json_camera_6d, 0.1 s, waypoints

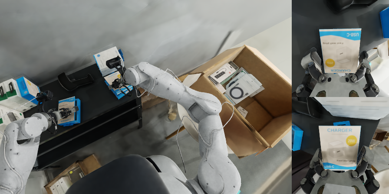R -152 -76 910, -52 9 85, 74 -45 50, 116. L -405 70 853, 19 -21 96, 95 -22 -24, 118. Camera 862, 0 -35 -94
{"right": {"position": [-0.152, -0.076, 0.910], "rotation": [-0.428, -0.887, -0.171, 0.738, -0.453, 0.501], "gripper": 0.116}, "left": {"position": [-0.405, 0.070, 0.853], "rotation": [-0.263, -0.952, -0.155, 0.945, -0.222, -0.240], "gripper": 0.118}}

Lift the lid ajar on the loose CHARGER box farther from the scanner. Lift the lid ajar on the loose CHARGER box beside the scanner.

{"right": {"position": [-0.152, -0.076, 0.909], "rotation": [-0.428, -0.886, -0.178, 0.735, -0.456, 0.502], "gripper": 0.075}, "left": {"position": [-0.403, 0.066, 0.844], "rotation": [-0.235, -0.959, -0.160, 0.961, -0.204, -0.186], "gripper": 0.120}}
